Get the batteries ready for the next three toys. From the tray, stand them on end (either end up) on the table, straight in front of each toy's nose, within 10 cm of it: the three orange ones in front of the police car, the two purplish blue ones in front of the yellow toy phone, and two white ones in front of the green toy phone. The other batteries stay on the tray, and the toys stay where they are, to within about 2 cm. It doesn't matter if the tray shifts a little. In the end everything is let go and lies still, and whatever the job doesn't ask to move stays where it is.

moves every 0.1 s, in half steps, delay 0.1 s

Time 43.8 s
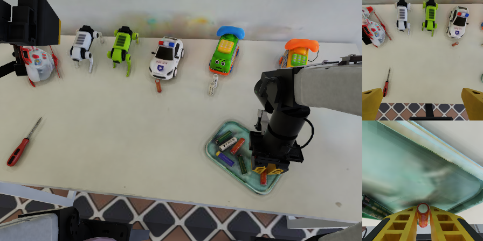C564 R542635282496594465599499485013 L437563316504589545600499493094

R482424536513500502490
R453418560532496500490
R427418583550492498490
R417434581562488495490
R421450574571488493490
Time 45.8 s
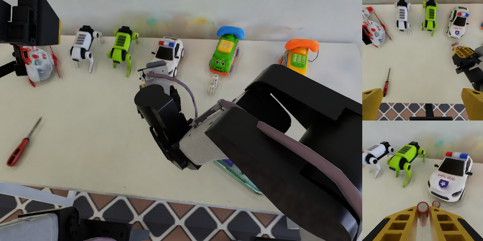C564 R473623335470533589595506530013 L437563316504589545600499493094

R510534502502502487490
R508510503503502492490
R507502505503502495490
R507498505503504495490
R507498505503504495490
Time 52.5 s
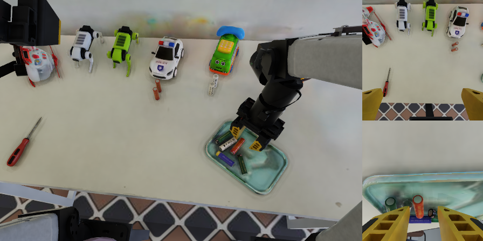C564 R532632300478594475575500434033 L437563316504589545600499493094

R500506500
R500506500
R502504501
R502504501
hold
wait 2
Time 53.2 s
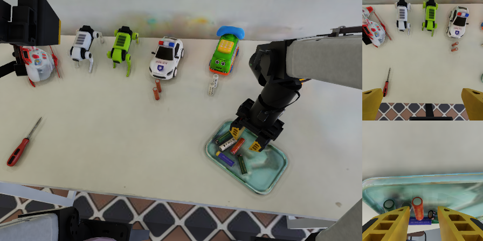C564 R532633300478594474574499433033 L437563316504589545600499493094

R502504501500500500481
R502508501500500500481
R502512501500500500491
R501514498
R502510497
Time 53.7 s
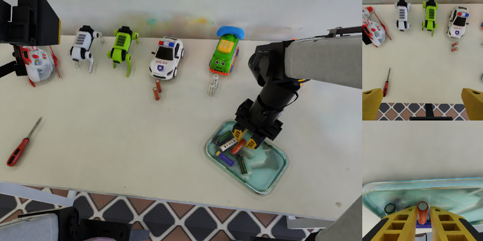C564 R532634301478594475574499433015 L437563316504589545600499493094

R503504495
R502500497500500500486
R502500497500500500486
R503494500500500500489
R502486501503500500489
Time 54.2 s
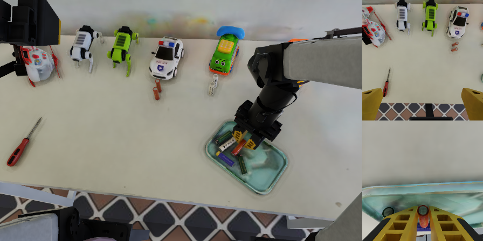C564 R532635301478594474574499433012 L437563316504589545600499493094

R499474512507500500489
R498460520512500501490
R491436523512498501490
R483412527513498502490
R457404543531486490490
R435408555545476478490
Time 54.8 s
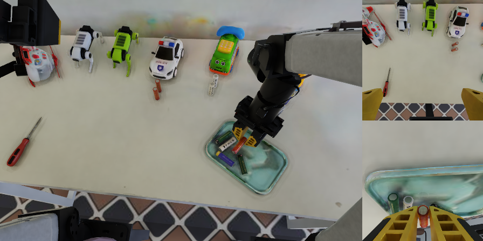C564 R530629301479594474575499434012 L437563316504589545600499493094

R425422555559466468490
R434434556565466463490
R445452552571466462490
R449460552572466460490
R449460552574466464490
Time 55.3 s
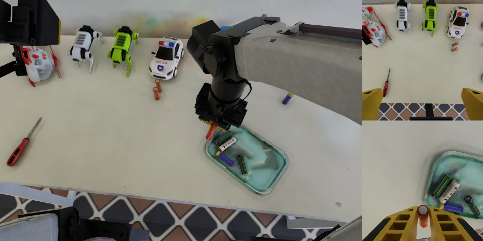C564 R509620309499599510592505461012 L437563316504589545600499493094

R449462552575466467490
R448466554577464471490
R447470555577462471490
R450478551575462472490
R454486548575462472490
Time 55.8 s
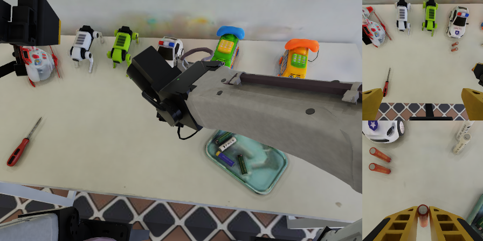C564 R490618319497581558599511490012 L437563316504589545600499493094

R463496540574462474490
R469506534572462474490
R463504540569464478490
R448500547569464482490
R464532526542474475490
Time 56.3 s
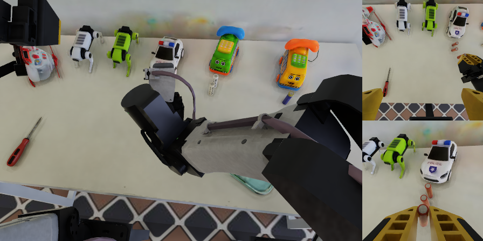C564 R476615328477540589597517518012 L437563316504589545600499493094

R486570502514482466490
R500564493501490471490
R499536494501494484490
R498510499503496492490
R498500499503498495490
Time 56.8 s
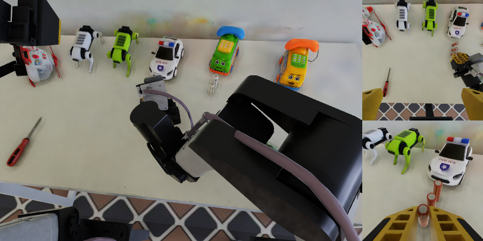C564 R474626330473534590596503528012 L437563316504589545600499493094

hold
hold
hold
R498504499
R498510499
R500510500500498497517
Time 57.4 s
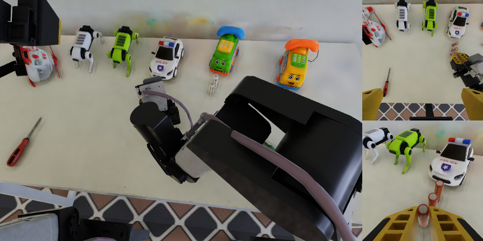C564 R473626330473534590596502529012 L437563316504589545600499493094

R502506501500500497517
R502502501500500497513
hold
R508480486502502501500
R513458470
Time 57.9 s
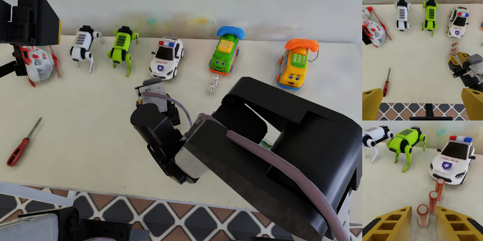C564 R473627329472534590596501529028 L437563316504589545600499493094

R544442455485498497500
R566418454471494497500
R566404461457486499500
R553406466450480499500
R549426461443474497500
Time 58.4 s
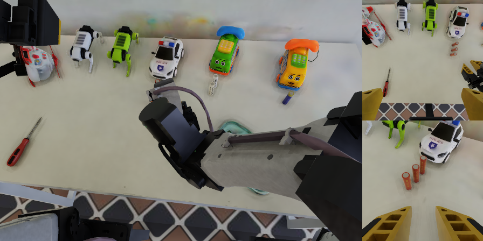C564 R487623317476560576593492535028 L437563316504589545600499493094

R537430460442470496500
R543448457440468488500
R544462455439464482500
R546468459443462477500
R544470465445462474500
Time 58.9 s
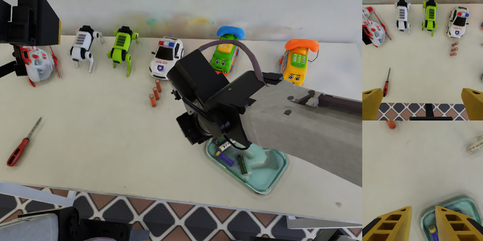C564 R505618304487594531586495550028 L437563316504589545600499493094

R555480477450464463500
R566484490454464454500
R561494489456466455500
R554504486455468459500
R531528480471474475500
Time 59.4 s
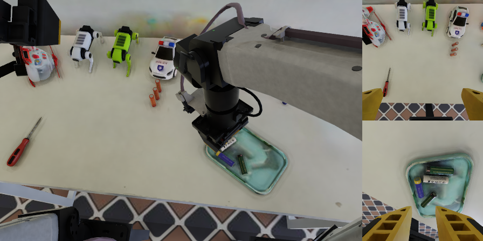C564 R519618293520596483571498571028 L437563316504589545600499493094

R513550478487478491500
R507534483497486498500
R509516487495492497500
R504500498
R504500501
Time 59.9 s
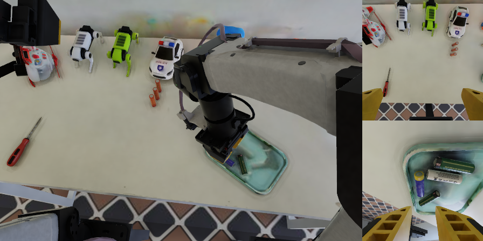C564 R521624290525594478565500576028 L437563316504589545600499493094

R503498502
R503498502
R503498502
hold
hold
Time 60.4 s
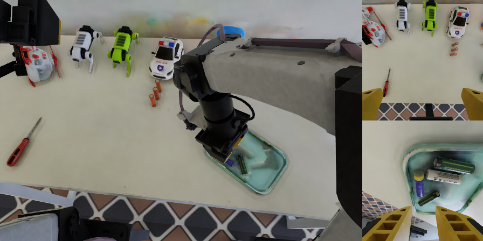C564 R521625290526594478565500576028 L437563316504589545600499493094

R503514495
R502532490
R504540488
R504538488
R501530491
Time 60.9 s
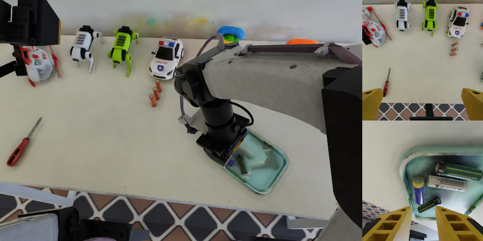C564 R522629289526594479564500577028 L437563316504589545600499493094

R500524493
R499518494
R499514494
R498510496
R498506496
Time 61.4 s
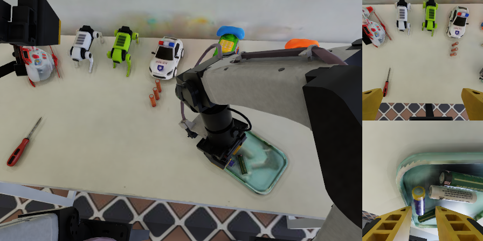C564 R522633289526594478564500577028 L437563316504589545600499493094

R500506497
R500504497
R500504497
R500502497
hold
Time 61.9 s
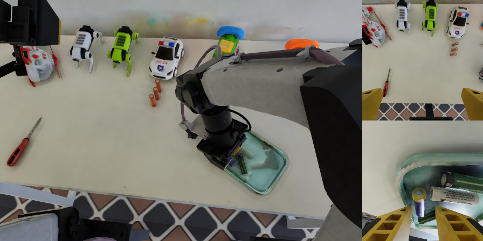C564 R522633288526594478564500577028 L437563316504589545600499493094

hold
hold
R498504499500500500487
R498506499500500500487
R500508500500500500493
R501510498
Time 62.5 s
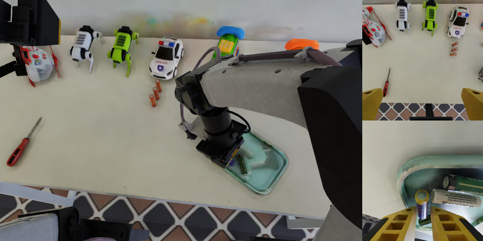C564 R522634288526594479564500577015 L437563316504589545600499493094

R501508498
R501504498
R500502500500500500486
R500500500500502500486
R499494502500502500489
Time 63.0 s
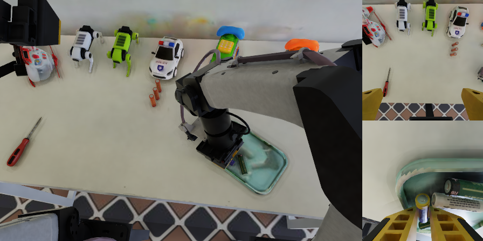C564 R522635288526594479564500577013 L437563316504589545600499493094

R498486503502500501489
R493474510505500503489
R487462518508500506490
R501438527511504505490
R513414538514506505490
R534414548528514522490
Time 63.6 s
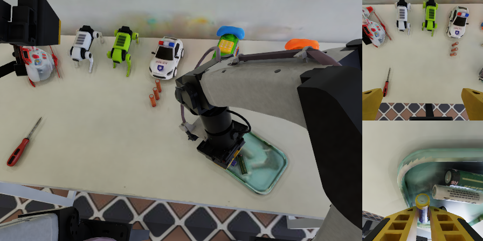C564 R523630288527593477564500577013 L437563316504589545600499493094

R553428557541522539490
R565444553551526550490
R562458543551524553490
R559472541554520552490
R556476542557518552490
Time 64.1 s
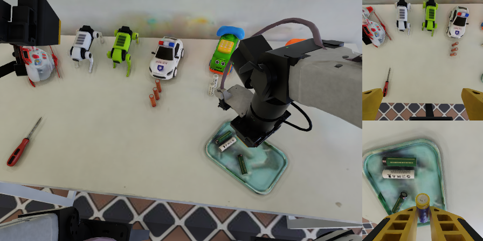C564 R535622300501600508579494561013 L437563316504589545600499493094

R558480543559518548490
R555482543560516547490
R553486542562516543490
R549490542566514541490
R541502536566514539490
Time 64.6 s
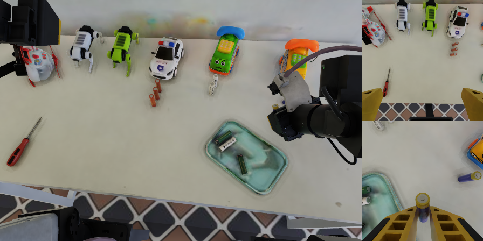C564 R554621314482577561593493536013 L437563316504589545600499493094

R535516530561516538490
R544518535561518535490
R558520543559522534490
R534542521530512531490
R502574497499500529490
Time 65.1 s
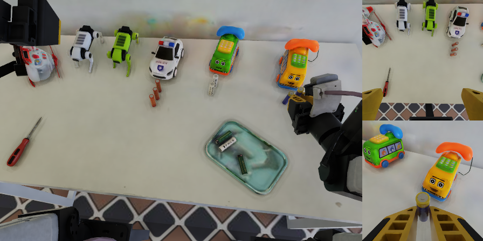C564 R566621326486534593598489518013 L437563316504589545600499493094

R476558488492492519490
R470534494496490512490
R478510497500492507490
R484500499501492506490
R492492501503494502490
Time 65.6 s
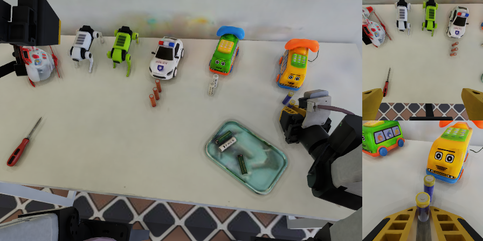C564 R564632324482536592598500519013 L437563316504589545600499493094

R493492503503494502490
R493492503503496502490
R493492503503496502490
R496492502
R496496502
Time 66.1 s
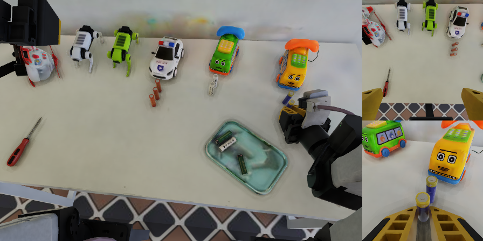C564 R563632324481535592598500520013 L437563316504589545600499493094

R498496503
R500496503
hold
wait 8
R502502504
R504506508504500498490
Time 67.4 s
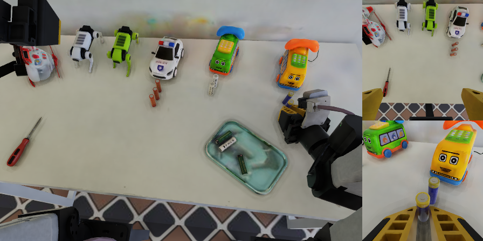C564 R563632324480535592598501521013 L437563316504589545600499493094

R504508508503500500517
R502512504497500500517
R500506500497500500513
hold
R512480479498502499500
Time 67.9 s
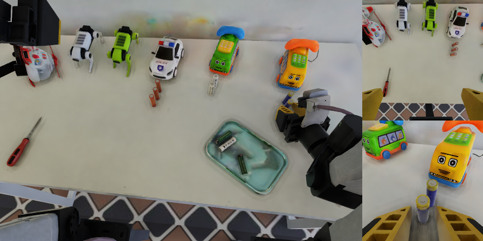C564 R563632325480533592598500521028 L437563316504589545600499493094

R525456457500504497500
R526412431505504496500
R522392416506500495500
R501398432509492494500
R488408458512488494500
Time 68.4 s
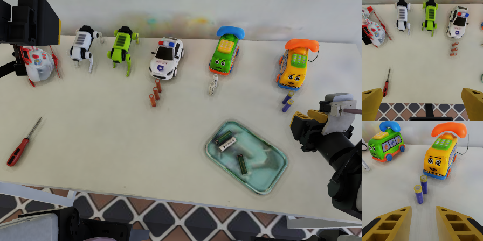C564 R568617313483536592599503517028 L437563316504589545600499493094

R483454479505488496500
R493474495506492495500
R500486503505496493500
R503492502503498495500
R504492501
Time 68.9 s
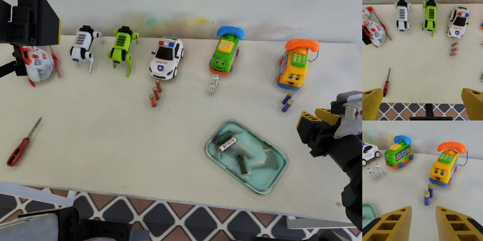C564 R565612309479535591598503521028 L437563316504589545600499493094

R506492502
R503492502
R503494502
R502496501
hold
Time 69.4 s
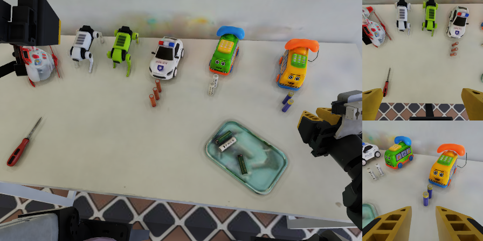C564 R565612310479534592598501522028 L437563316504589545600499493094

hold
hold
hold
hold
hold
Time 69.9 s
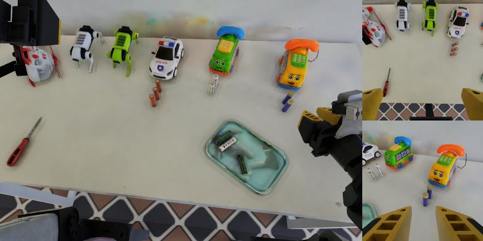C564 R566611310479534592598501522028 L437563316504589545600499493094

hold
hold
hold
hold
hold
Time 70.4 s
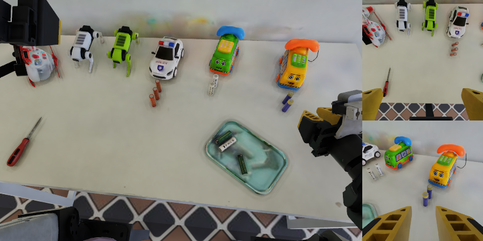C564 R566611310479534592598501522028 L437563316504589545600499493094

hold
hold
hold
hold
hold
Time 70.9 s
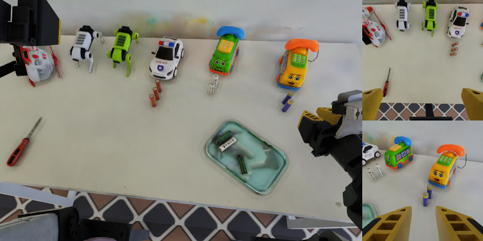C564 R566611310479534592598501522028 L437563316504589545600499493094

done
